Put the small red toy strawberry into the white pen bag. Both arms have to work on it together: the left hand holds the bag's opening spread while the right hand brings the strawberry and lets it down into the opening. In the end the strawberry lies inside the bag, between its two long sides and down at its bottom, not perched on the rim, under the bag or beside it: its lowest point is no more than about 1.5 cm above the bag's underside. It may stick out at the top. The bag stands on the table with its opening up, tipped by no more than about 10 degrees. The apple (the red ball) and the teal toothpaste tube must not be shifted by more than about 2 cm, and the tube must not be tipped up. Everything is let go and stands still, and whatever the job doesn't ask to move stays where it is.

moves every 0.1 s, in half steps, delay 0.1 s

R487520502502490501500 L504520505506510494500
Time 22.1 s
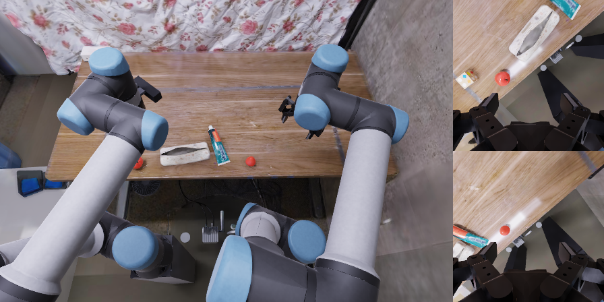C562 R559680365498600500576502435085 L437680360500600499577499436085

R474540505501482503500 L509538508509522489500
R447582508501462505492 L517580515518544478486
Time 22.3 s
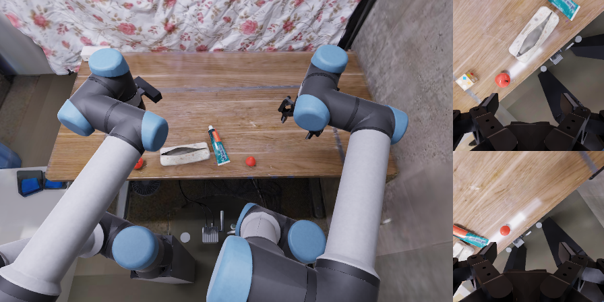C562 R557683365497600501579503439085 L437683361503600502573499431085

R431608511500450507492 L521604519523558472486
R418632510502438508488 L523628520529570466477
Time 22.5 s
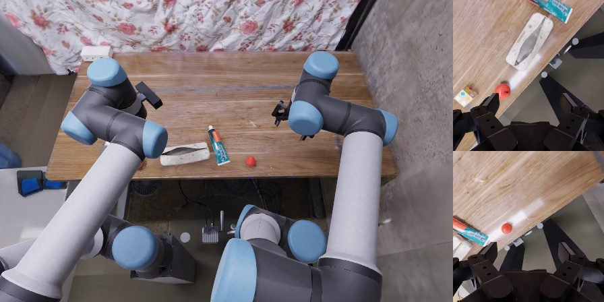C562 R551691367495600501587504451077 L439691363513599508560499420071

R419636513502438508494 L524630519530572464489
R421642509504436509489 L521636515528572463481
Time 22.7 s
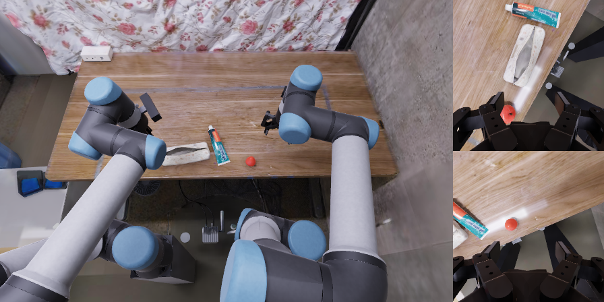C562 R546700368493600501593506464074 L441700365522597512545501411065

R426646508504438509494 L520636514528572463490
R439638501502442508490 L514626508526566467483
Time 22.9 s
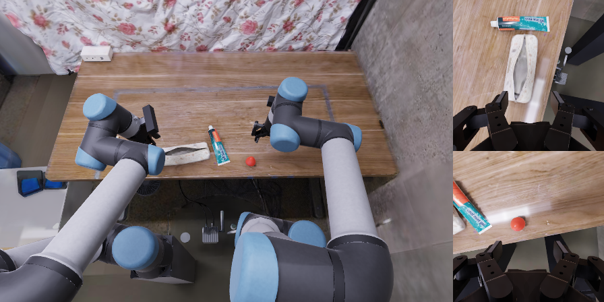C562 R537716369490599501599510489066 L444714367540591514519507402051

R451628501500448507500 L511616504524560470492
R470592496499462506495 L505582499517542480490
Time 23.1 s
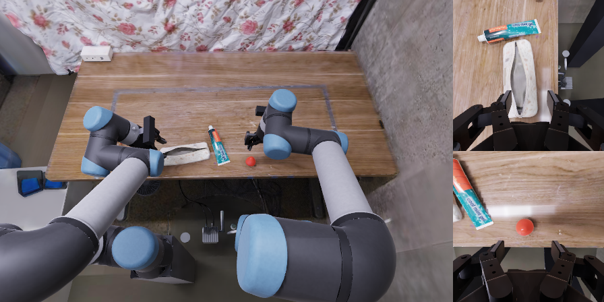C562 R534725370488599500599512501063 L445722368549586514505513401046

R481564496500476504500 L503558495510528487500
R494526494499490502500 L500524493503510495500
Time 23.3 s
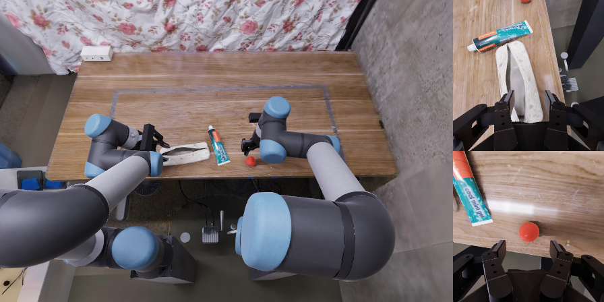C562 R531733370487599499598513513061 L445729368556582511493519402041

R496514495 L500514493
R499504495 L499504495
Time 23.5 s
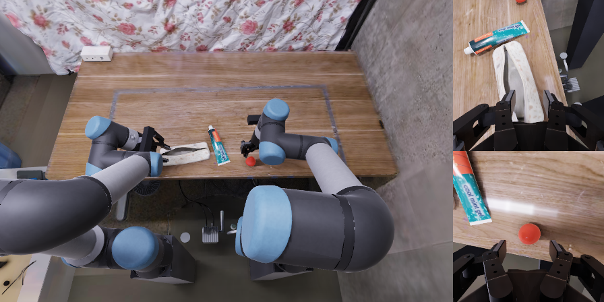C562 R531735370486599498598514516060 L445731368557581511490520403040

R499504495 L499504495
R499502495 L499504495
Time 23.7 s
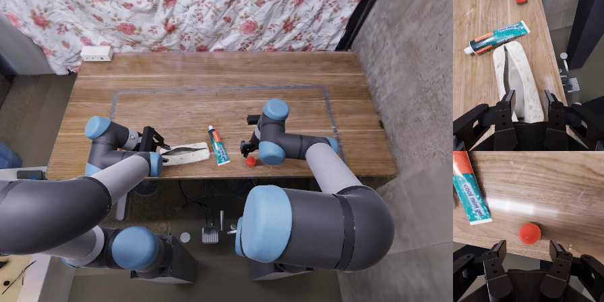C562 R531735370486599498598514516060 L445731368557581511490520402040

R499502495 L500504496
hold
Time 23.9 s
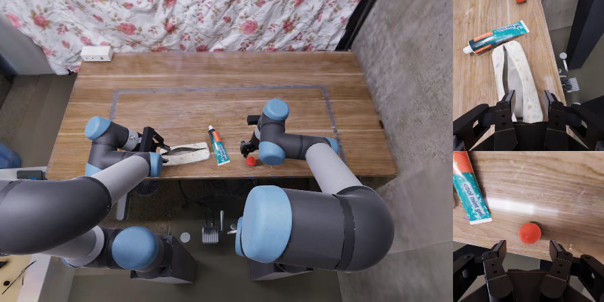C562 R531735369486599498598514516060 L445732368557581510490520402040

hold
hold
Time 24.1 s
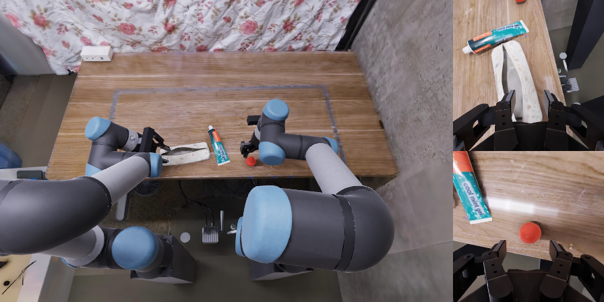C562 R531735369486599498598514516060 L445732367557581510490519402040

hold
R501508503 L508508502
R501516505 L515514506
R499532506 L520532509
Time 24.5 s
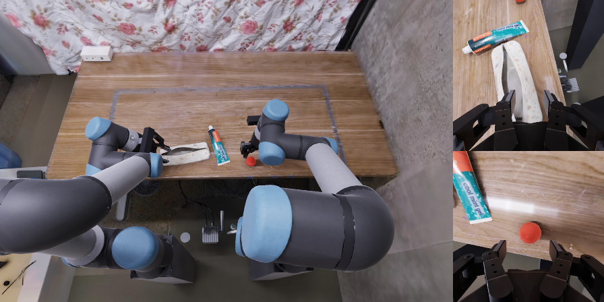C562 R531736370486599498598514516060 L446733368558581510490519402040

R497540505 L519544511
R495548504500500500495 L515552506
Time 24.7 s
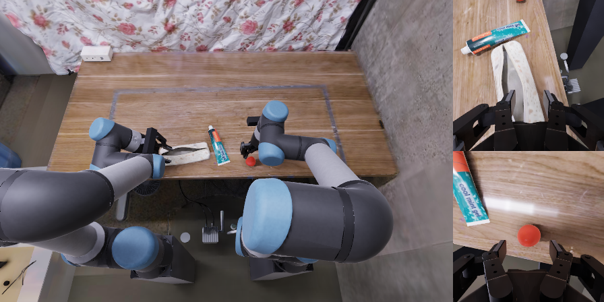C562 R530740370486599498598514516060 L448736369558581510490519402040

R496548502500500500495 L509550505
R496544500500500500495 L503536499500498500500
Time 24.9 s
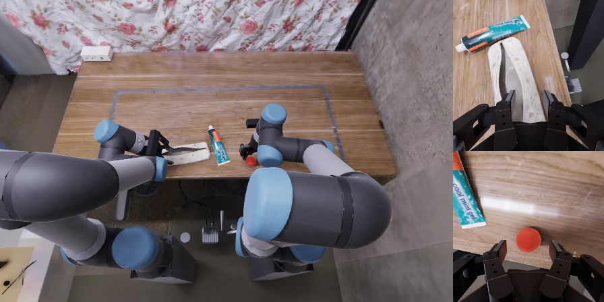C562 R530744370486599498598514516055 L449741369558581510490519402040

R496540500 L502526501
R496528500 L500510500500498500484
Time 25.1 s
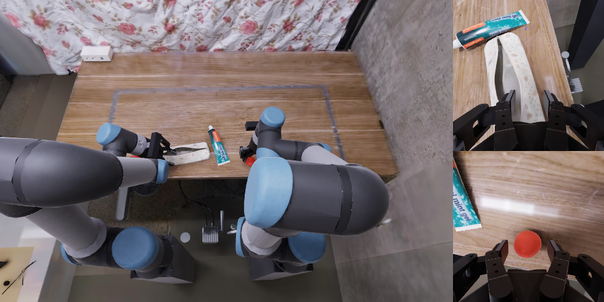C562 R530747370486599498598514516055 L449743369558581511491520402040

R496520500 L501506503499500502484
R497506501500500500489 L500500500499500502476
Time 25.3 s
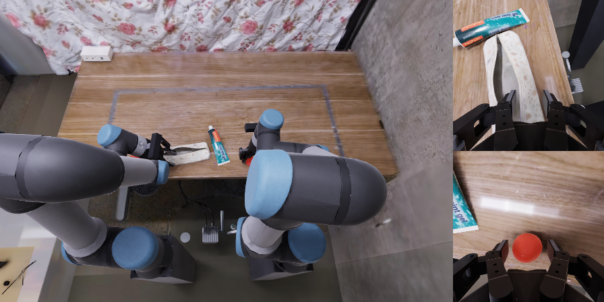C562 R530749370486599498598514516055 L449744369558581511491519402024

R500502500500500500489 L501500498500500500490
R500496500500500500484 L501496494500500500485
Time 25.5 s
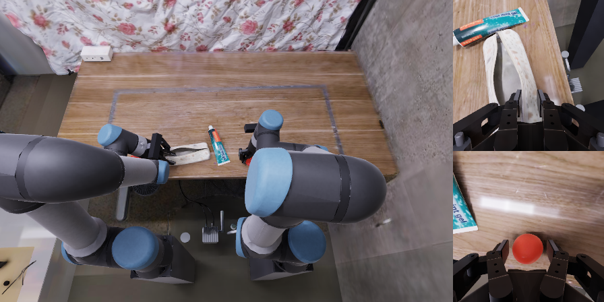C562 R529750370486599498598514516049 L449744369557581510491519402018

R500494500500500500494 L502496489500500500493
R499492502500500500489 L502496489500500500487
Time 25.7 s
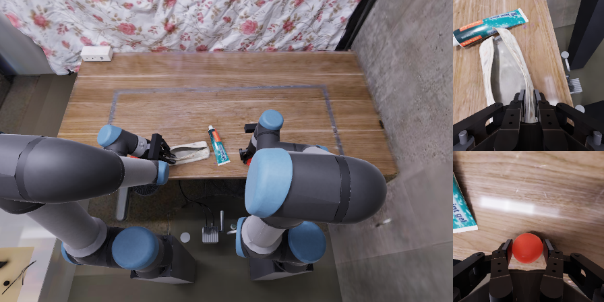C562 R529749370486599498598514516038 L449744368557581510491519402007

R501492503500500500494 L502498492500500500493
R500492504500500500462 L502496497500500500493
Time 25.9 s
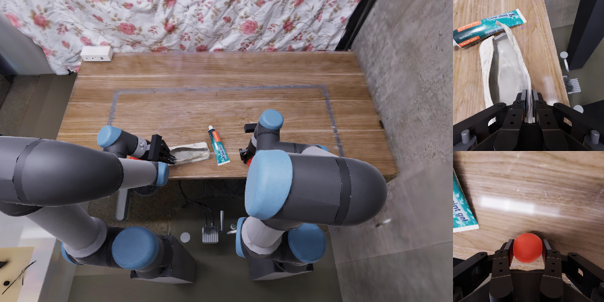C562 R529749370486599497598514516037 L449744367558581510491518402007

R501490503502500501463 L501496498502500501493
R500492504502500501464 L500498500
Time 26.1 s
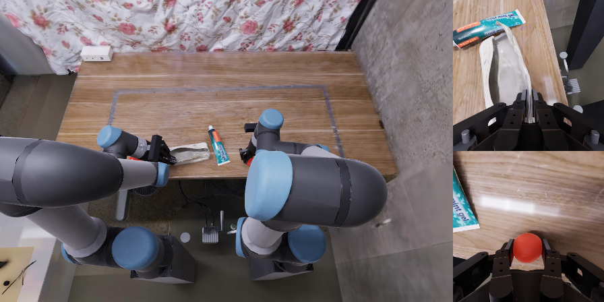C562 R529748370486599497598514516036 L449744367557581510491518402007

R501494503502500501464
hold
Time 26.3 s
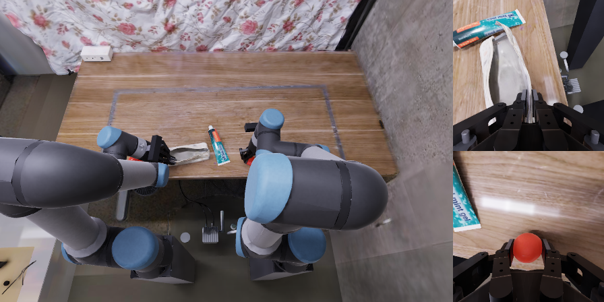C562 R529748370486599498598514516036 L449744367557581511491519402007

hold
R496474502
R494446503
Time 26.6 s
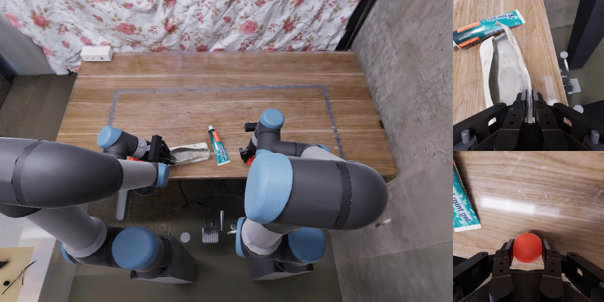C562 R529747370486599498598514516036 L449744367557581511491519402007

R459410506
R428392511
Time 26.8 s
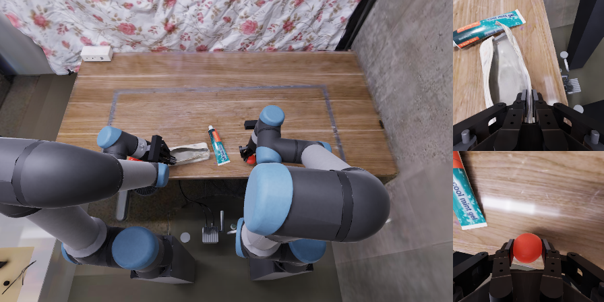C562 R528740370486599497598514516036 L449744367557581511491519402007

R383408515
R363432517
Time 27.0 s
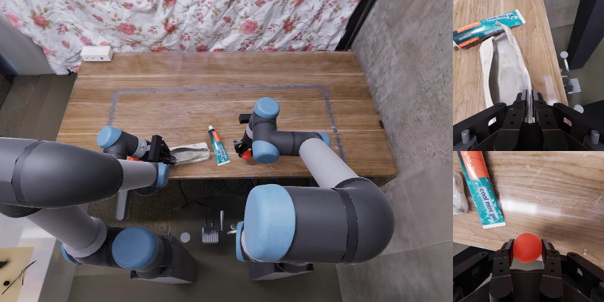C562 R518730372486599498598514516036 L449744367557581511491519402007

R347470517
R345486520499498502490
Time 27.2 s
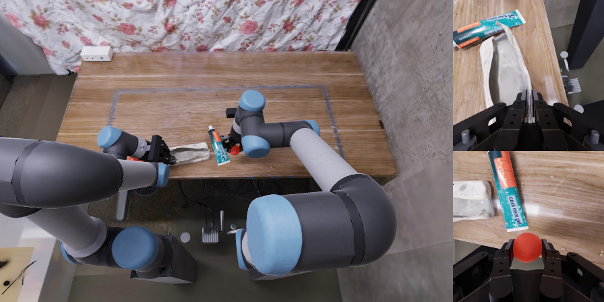C562 R505726373486599498598514516036 L449744367557581511491519402007

R343510519
R343518519
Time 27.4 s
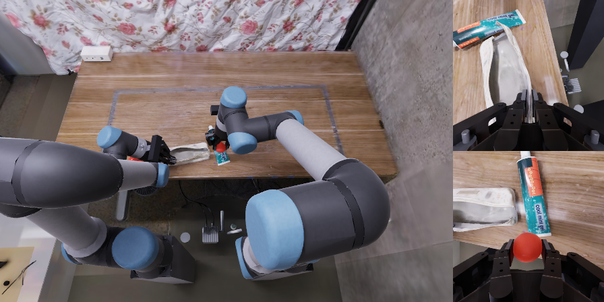C562 R490727375485599497597515517036 L449744367557581511491519402007

R356530516
R370534517
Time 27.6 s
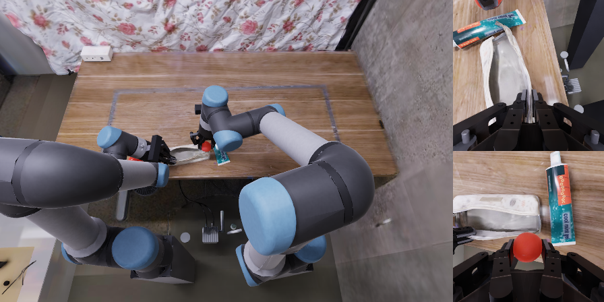C562 R480728376485599497597515517036 L449743367557581511491519402007

R410530512
R439522509
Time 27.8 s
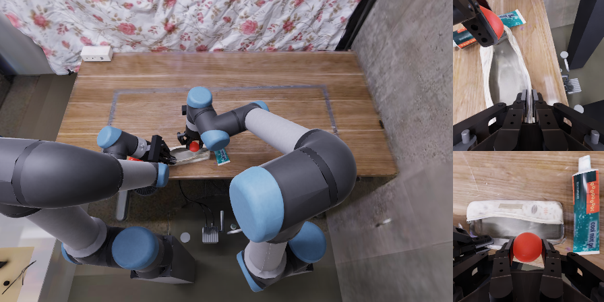C562 R469732377485599497597515517036 L449743367557581511491519402007

R476512505
R488506505
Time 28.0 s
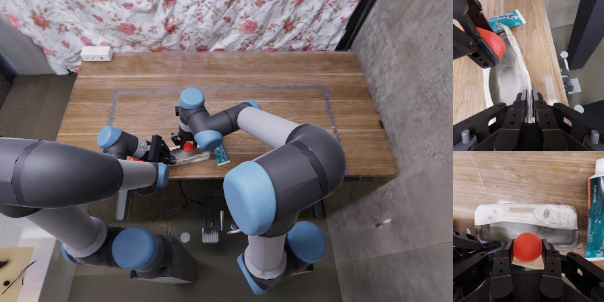C562 R464734377485599497597515517036 L449743367557581511491519402007

hold
hold
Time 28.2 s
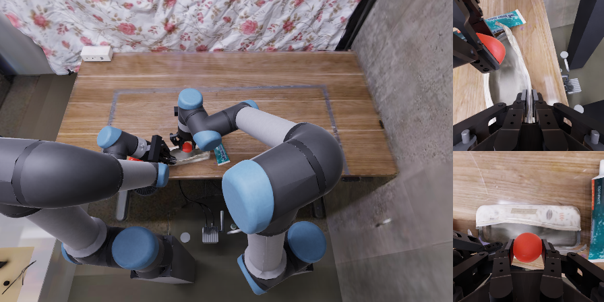C562 R464734377485599497597515517036 L449743367557581511491519402007

hold
R497508501
R495516497
R493530496
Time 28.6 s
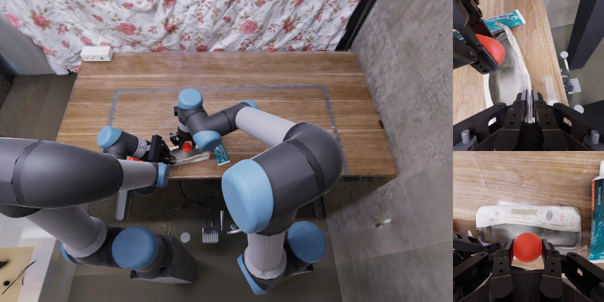C562 R463735377485599497597515517036 L449743367557581511491519402007

R493538496
R497544498499500502490
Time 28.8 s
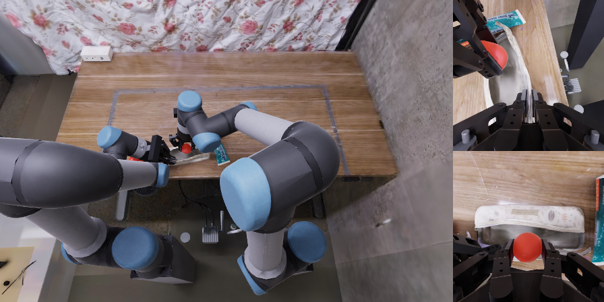C562 R463738377485599497597515517036 L449743367557581511491519402007

R499542497
R501538498
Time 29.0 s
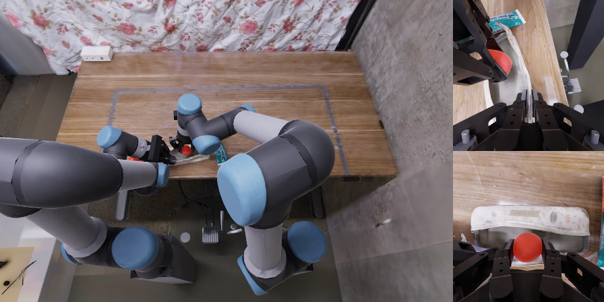C562 R462740377485599497597516517036 L449743367557581511491519402007

R500532500
R500522500
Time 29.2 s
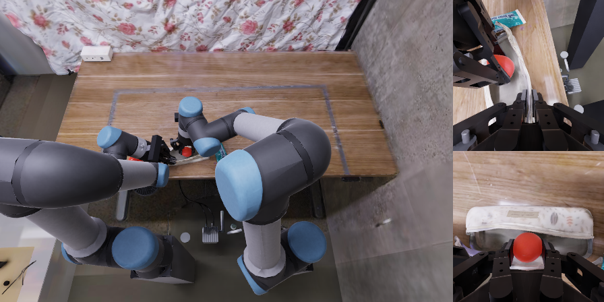C562 R462744377484599497597516517036 L449743367557581511491519402007

R500516500
R501508498500500500514
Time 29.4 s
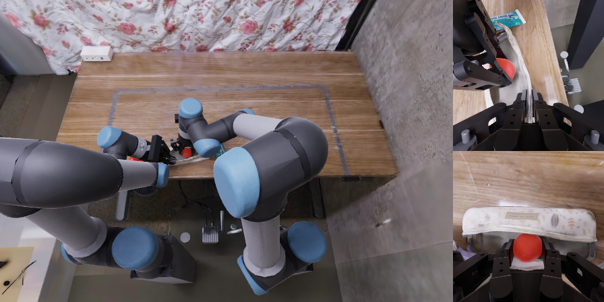C562 R462745377484599497597516517036 L449743367557581511491519402007

R501506498500500500510
R501504498500500500510
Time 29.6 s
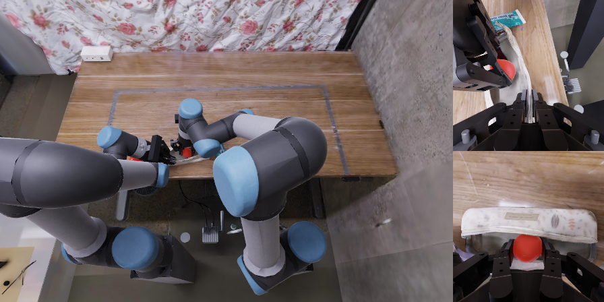C562 R462746377484599497597516517042 L449743367557581511491519402007

hold
hold
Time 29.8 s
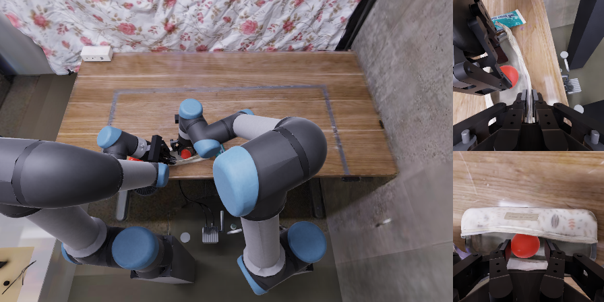C562 R462746377484599497597516517046 L449743367557581511491519402007

hold
hold
